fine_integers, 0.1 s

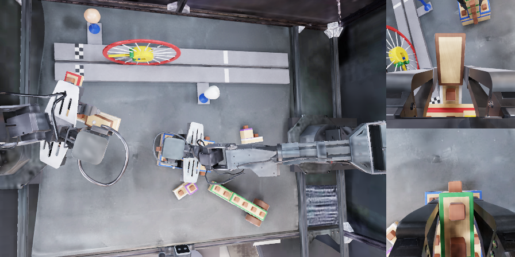R -11 48 84, 9 50 -86, 99 -16 0, 31. L 55 238 248, 12 -57 -81, -91 26 -31, 31. Camera -4 197 870, 7 -27 -96, -2 -96 27
-1098,4787,8351,-20900,-17741,-5757,3064,5534,23796,24798,15777,-22926,8230,3076

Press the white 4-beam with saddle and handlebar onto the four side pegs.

-1082,4675,8066,-20958,-17806,-5693,0,5510,23801,24796,15762,-22938,8221,0
